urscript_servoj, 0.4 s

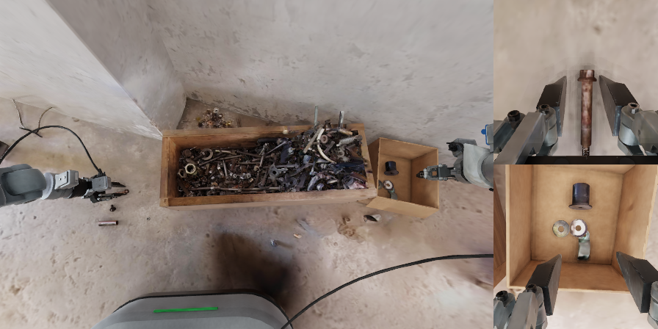R joints 2 7 -73 66 84 -41 -13, 351 -695 221, 15 -11 -98, -11 -99 9, 51. L joints -4 -50 116 -60 -57 -16 20, 387 294 19, 8 -41 -91, -98 -19 0, 29. Camera 227 -158 868, 27 -1 -96, -5 -100 0
servoj([0.0373, 0.1228, -1.2711, 1.1517, 1.4601, -0.7241, -0.2264]) # right
rq_move(126) # right
servoj([-0.0635, -0.8674, 2.0169, -1.0482, -1.0011, -0.2817, 0.3468]) # left
rq_move(182) # left

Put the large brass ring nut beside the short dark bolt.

rq_move(125) # right
servoj([-0.0632, -0.8671, 2.0159, -1.0538, -1.0034, -0.2767, 0.3432]) # left
rq_move(180) # left
